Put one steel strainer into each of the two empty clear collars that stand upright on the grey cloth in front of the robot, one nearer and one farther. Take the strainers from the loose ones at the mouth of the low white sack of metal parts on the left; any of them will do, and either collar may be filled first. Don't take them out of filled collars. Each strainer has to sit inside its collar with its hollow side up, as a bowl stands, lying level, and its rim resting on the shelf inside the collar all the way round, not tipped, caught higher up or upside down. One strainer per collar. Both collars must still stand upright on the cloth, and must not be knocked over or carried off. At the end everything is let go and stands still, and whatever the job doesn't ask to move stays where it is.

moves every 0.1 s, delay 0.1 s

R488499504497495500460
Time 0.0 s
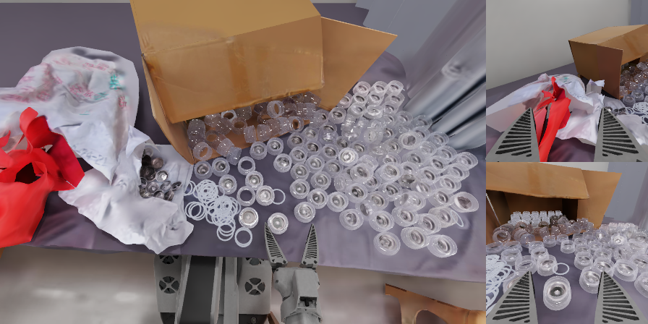C563 R528652278506536593600498495119e514617114 L373586259501536593595528488118e385593109

R476497507495489500460
R465493511494485500460
R460493513493484499474
R457491515493483498481
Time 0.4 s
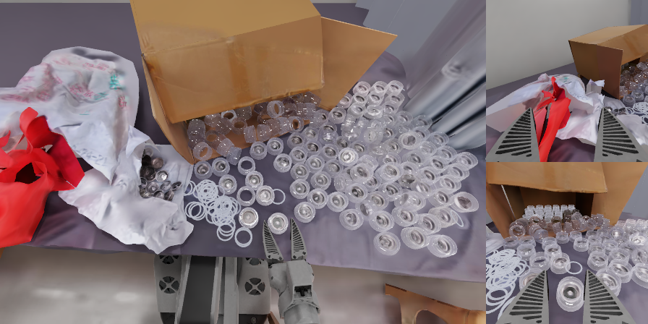C563 R520653280495542590600498506067e519625119 L373586259501536593595528488118e385593109

R456489516494483498500e531566602
R455488518494483497500
R457487521494484496500
R451490523492484494500e594483628
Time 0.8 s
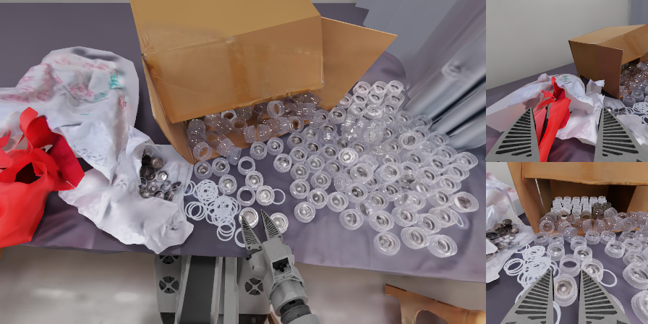C563 R500651285473552581595501531047e534647155 L373586259501536593595528488118e385593109

R440490525490481492500e606453641
R431491527488481490500e604427656
R435494531486484487500e584410667
R449501537486493484500e569378663
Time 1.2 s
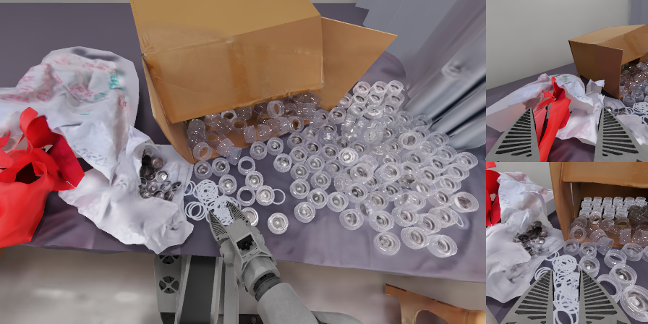C563 R474647289455555570585504552047e554643184 L373586259501536593595528488118e385593109

R457503544488500483500e546354656
R460509552488505483500e520343649
R463515562488510482500e495338644
R466525573489513481500e474353632
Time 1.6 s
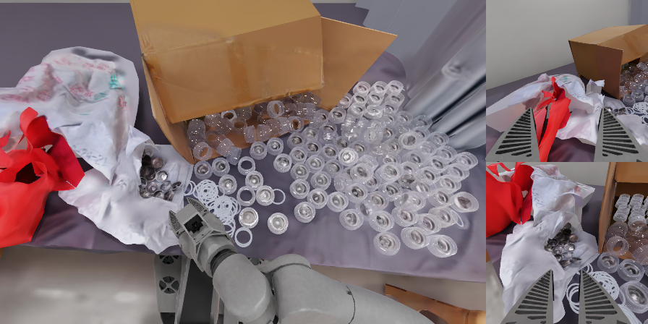C563 R448644289444560557575507566047e563626218 L373586259501536593595528488118e385593109

R468532583492514480500e457368619
R475539588495513479500e450385600
R479539590500511480500e447404580
R485532583504508484500e452426557
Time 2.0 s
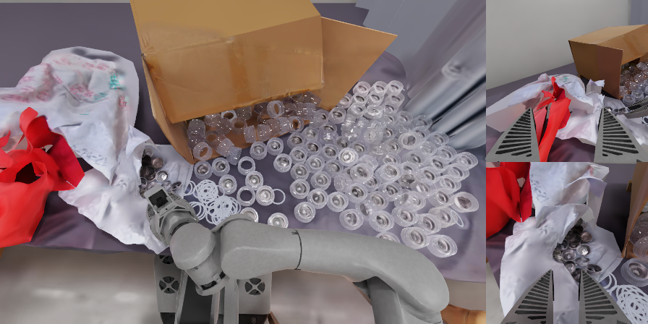C563 R432653298450571549577510563047e556608244 L373586259501536593595528488118e385593109

R484517566506504491500e461453535
R482499538505500498500
R485504514
R493505506
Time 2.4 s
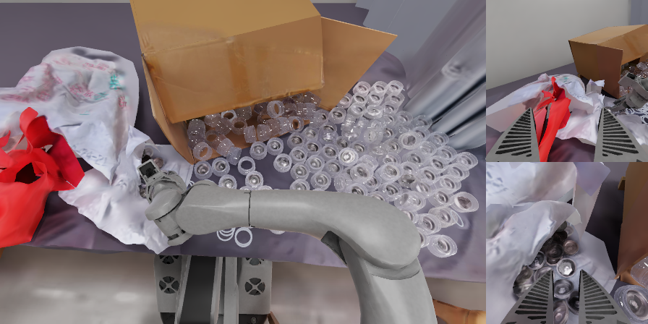C563 R427661319461574554580499560047e544592257 L373586259501536593595528488118e385593109

R498503501
R500502499
R500502499
R500502498
R500502498
R500502499
R500502499
hold
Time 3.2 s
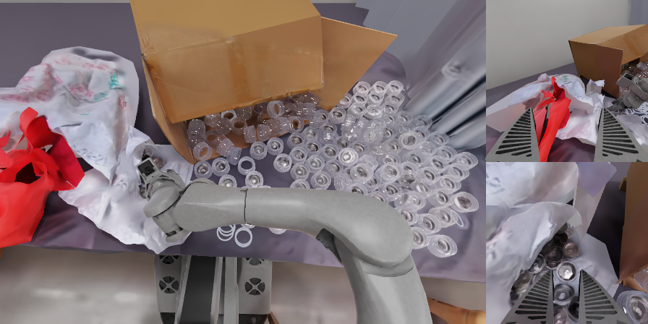C563 R426661320461574554580499560047e542592258 L373586259501536593595528488118e385593109

hold
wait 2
R499501502
R498502503499500499500
R497503504
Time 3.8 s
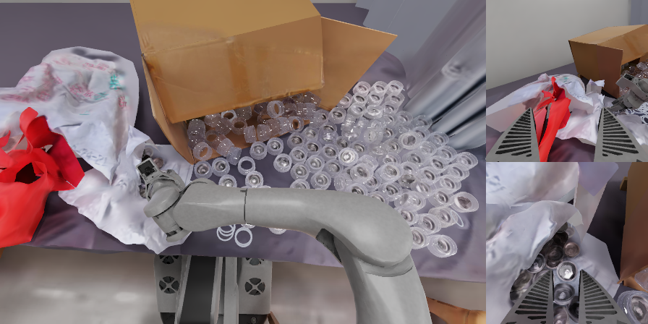C563 R425662320461575554580499560047e542592258 L373586259501536593595528488118e385593109

R497502503
R498502503498501500500e496486504
R498503504e495484505
R495495509
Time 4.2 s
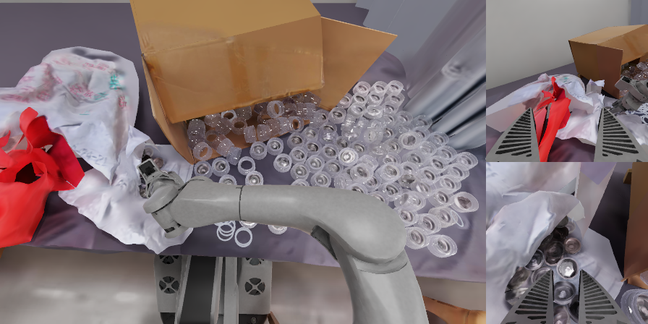C563 R425666320462577552580499560047e540591259 L373586259501536593595528488118e385593109

R496496507
R497499505500501500500
R497500506e494490504
R497501505e494489504
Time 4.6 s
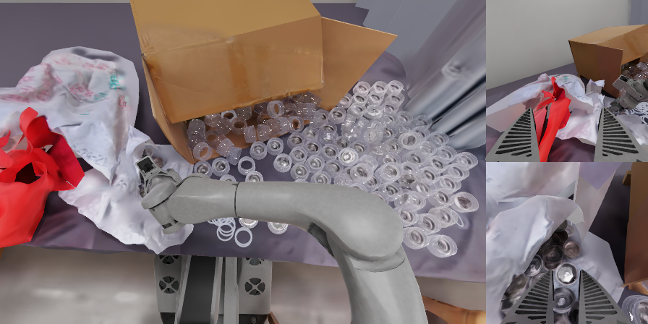C563 R424666322462577552580499560047e539589260 L373586259501536593595528488118e385593109

R496496506
R497499504
R498501504
R498502505
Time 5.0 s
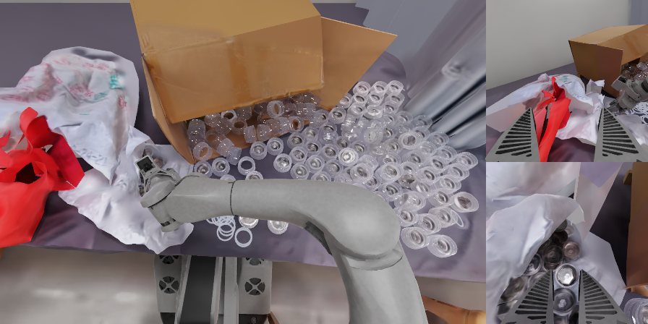C563 R423666323462577552580499560047e537586261 L373586259501536593595528488118e385593109

R499502504e496493502
R500502503e498491502
R501499503
R500496506
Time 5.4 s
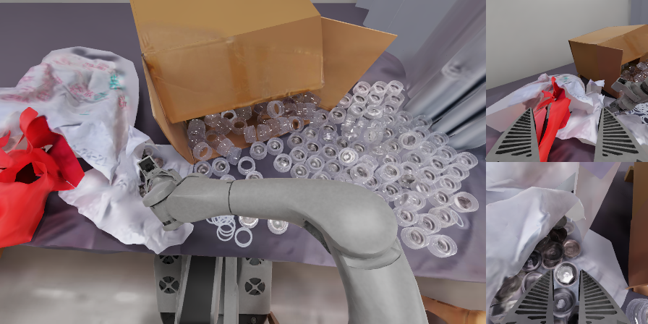C563 R423669324462577552580499560047e537585261 L373586259501536593595528488118e385593109

R501500505
R500499505500501500495
R500498504500501500495
R499497502500500500494
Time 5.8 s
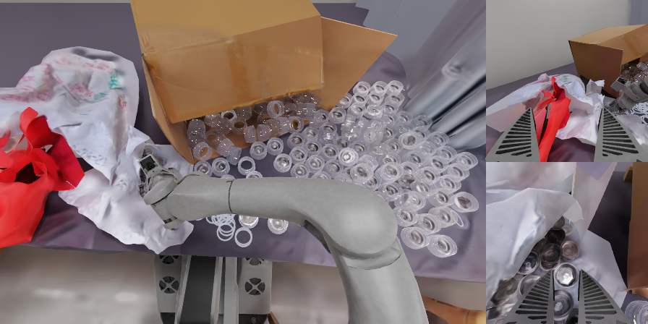C563 R424669325463577552580499559044e537585261 L373586259501536593595528488118e385593109

R500497501500500500494
R500497501500500500495
R500498501500501501495
R500498501500501500507
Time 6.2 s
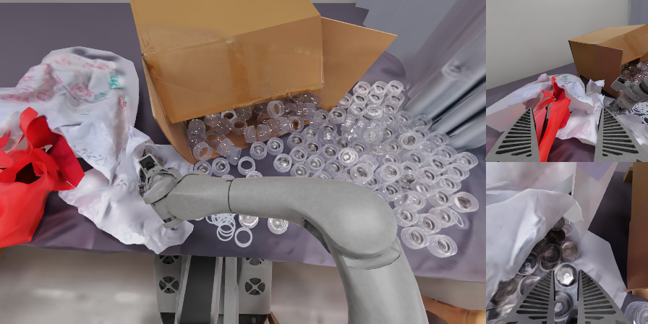C563 R424669325463577552580499559043e537585261 L373586259501536593595528488118e385593109

hold
hold
R500499502
hold
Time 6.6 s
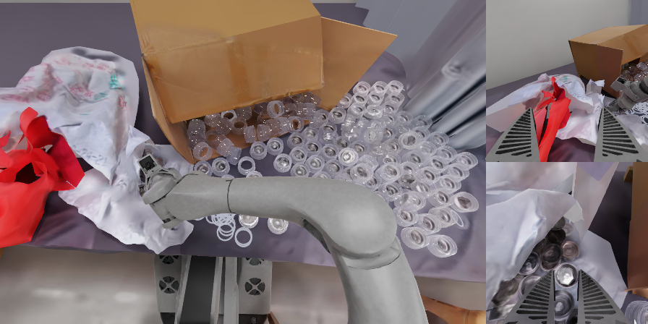C563 R423669325463577552581499559043e536585261 L373586259501536593595528488118e385593109

hold
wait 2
R505491502
R510484503
R512470503
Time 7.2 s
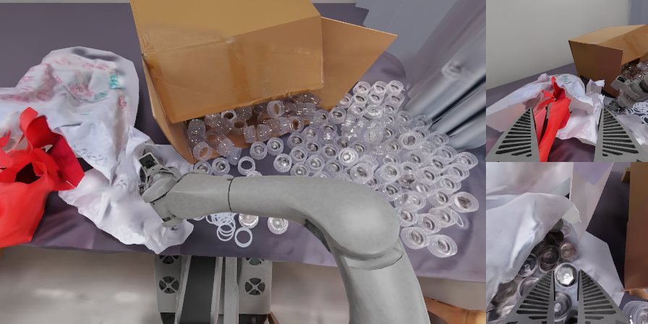C563 R425667326463577552581499559043e537583261 L373586259501536593595528488118e385593109

R510460501
R519458490
R530462479
R545478473
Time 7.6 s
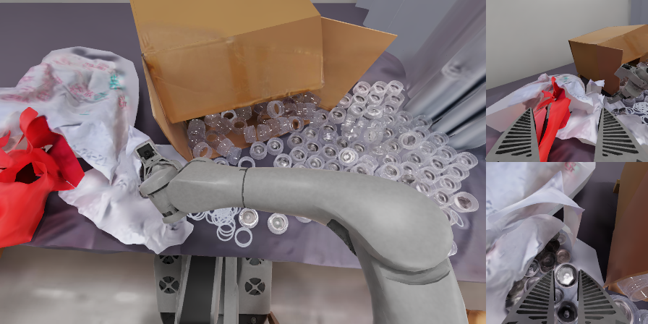C563 R430652323463577552581500559043e544576258 L373586259501536593595528488118e385593109

R555491473
R563501477
R565502481
R566502485
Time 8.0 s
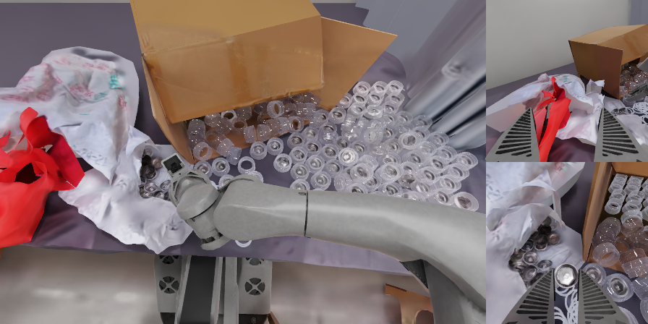C563 R451648313463577552581499559043e563574246 L373586259501536593595528488118e385593109

R566502488
R564503491e538518440
R562504491e530520440
R557512490498500500500
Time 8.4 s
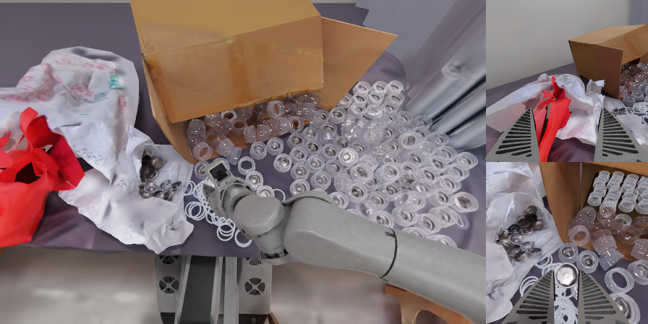C563 R475647309462576553581498559043e579578225 L373586259501536593595528488118e385593109

R550515490
R540516493
R526515495498501499500
R517506499501500501500
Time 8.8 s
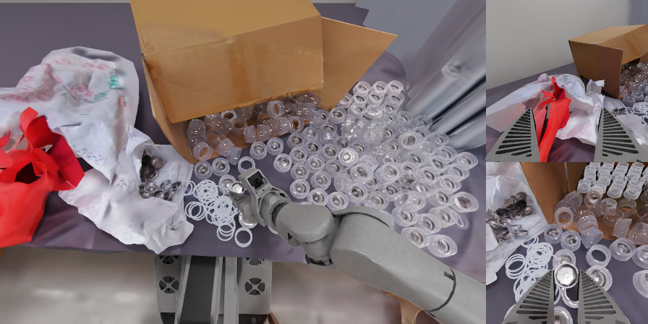C563 R492654305463578550581500559043e584582208 L373586259501536593595528488118e385593109

R513503502e501482478
R512496510505500502500e501484479
R509489513506500501500e501489486
R505486513506500500500e500493492
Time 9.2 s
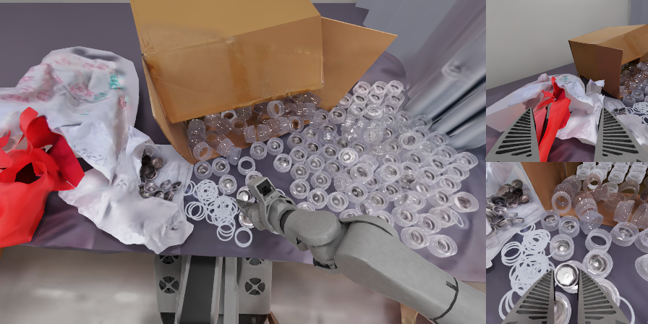C563 R496660301463579548581502559043e585579203 L373586259501536593595528488118e385593109

R501486511504500500500
R499495504
hold
hold
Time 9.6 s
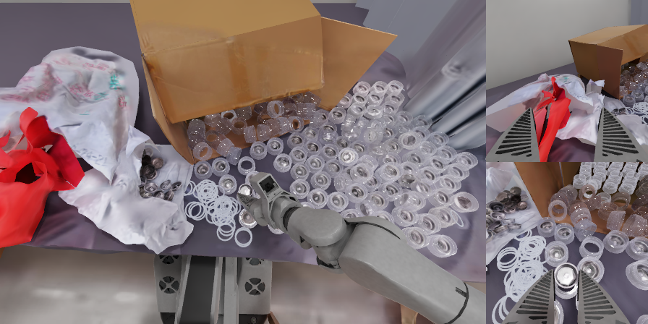C563 R497657305463577552581499559043e585578201 L373586259501536593595528488118e385593109

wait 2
R500503499
R500505499
R501507499
R501508498
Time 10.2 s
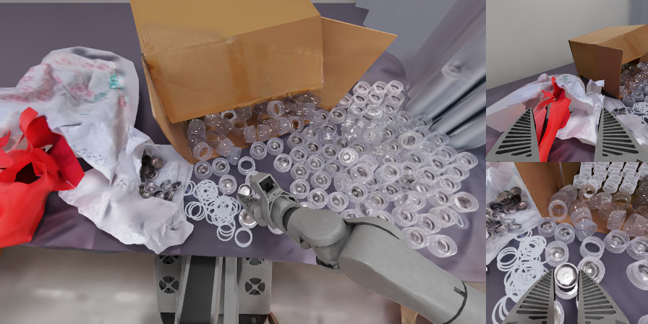C563 R497657305463577552581500559043e585577201 L373586259501536593595528488118e385593109

R501508498
R500508498
R500508498
R500507498
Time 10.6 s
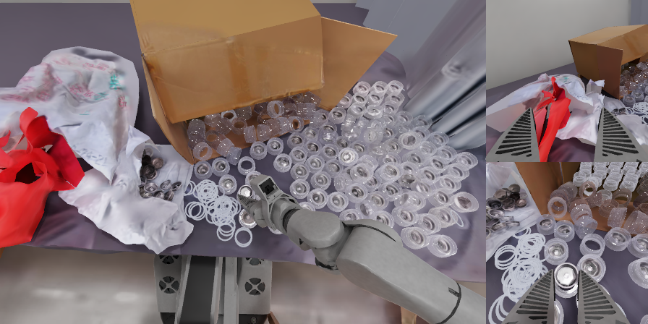C563 R497660304463577552581500559043e585578201 L373586259501536593595528488118e385593109

R500505499
R500503499
R500503499
R500502499
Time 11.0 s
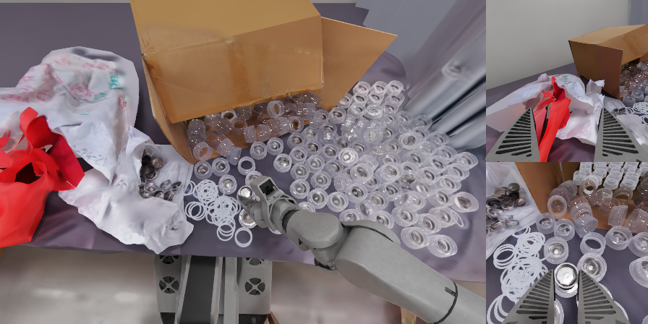C563 R497661304463577552581500559043e585579201 L373586259501536593595528488118e385593109

R500502499
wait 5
R500500500500500500540
R500500500500500500540
R500500500500500500538
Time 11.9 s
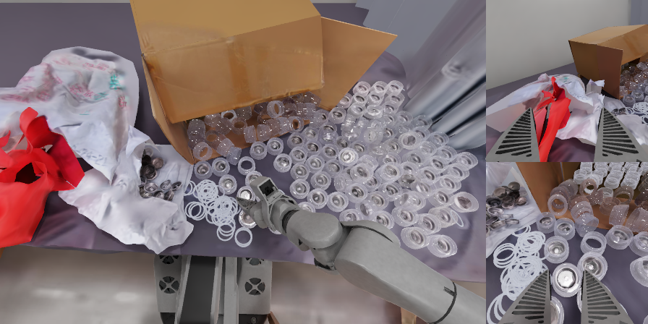C563 R497661304463577552581500559068e585579201 L373586259501536593595528488118e385593109

R500500500500500500518
R500500500500500500509
hold
hold
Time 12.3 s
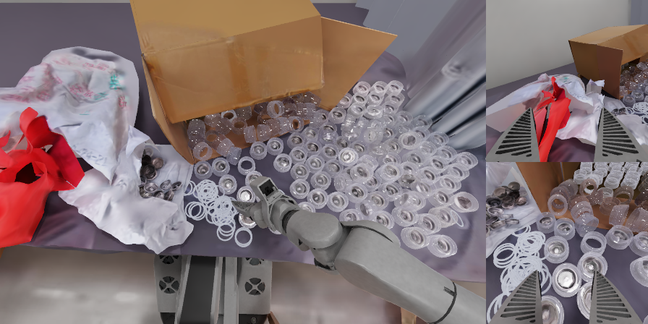C563 R497661304463577552581500559095e585579201 L373586259501536593595528488118e385593109

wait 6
R497489500500499500460
R495478500501499501460
R481468503503495502471
R468465504504491503500
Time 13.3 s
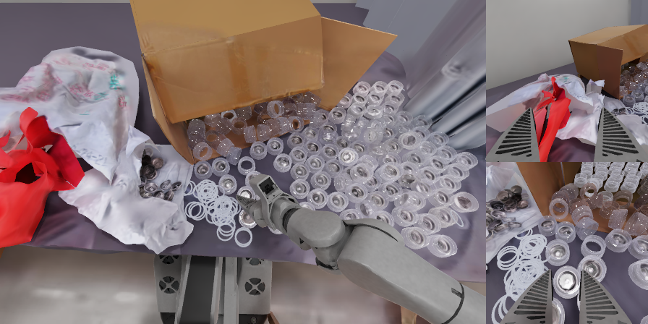C563 R496657304461577551580500560050e585577202 L373586259501536593595528488118e385593109

R454474507505487504500
R448486506505485505500
R444498506505485506500
R441501506505485506500
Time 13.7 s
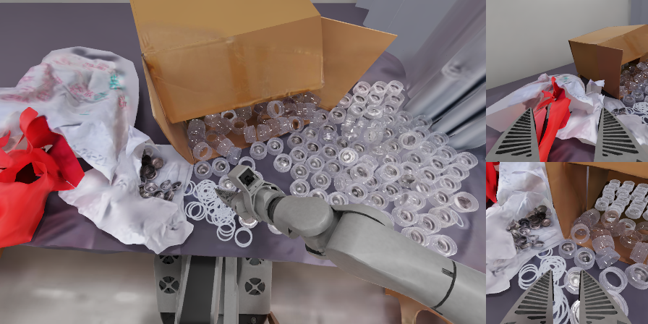C563 R478647307448570549568500573048e583568211 L373586259501536593595528488118e385593109

R438504506505486506500
R438506506504487507500
R438509506503488507500e476513545
R438510508503488506500e472520544
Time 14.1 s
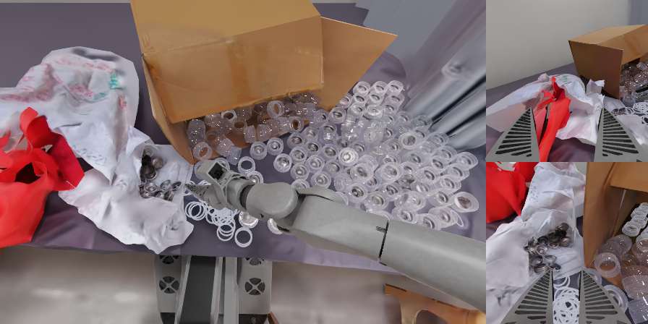C563 R454646312433560543553499585048e576565228 L373586259501536593595528488118e385593109

R443518508501490505500
R447522510500491504500
R455521511500491503500
R460520511500492502500
